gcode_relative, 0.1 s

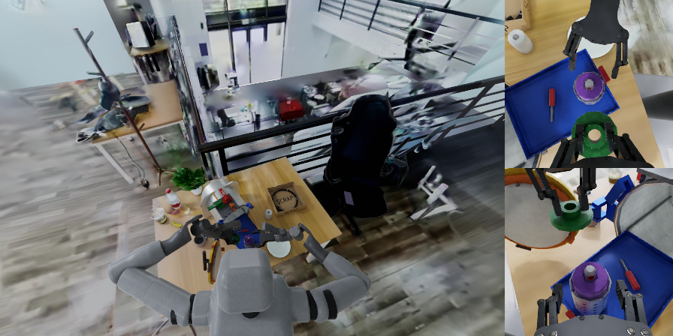R 341 -12 192, 8 90 -43, 100 -9 0, 67. L 330 87 245, 10 -57 -82, -98 -18 0, 28. Camera -65 -12 1292, 65 0 -76, -2 -100 -1

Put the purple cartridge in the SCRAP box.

T1 G91 G1 X1.5 Y8.9 Z-4.2 A0.0 B0.0 C0.0 S63.6
T2 G91 G1 X0.0 Y0.0 Z0.0 A0.0 B0.0 C0.0 S0.0
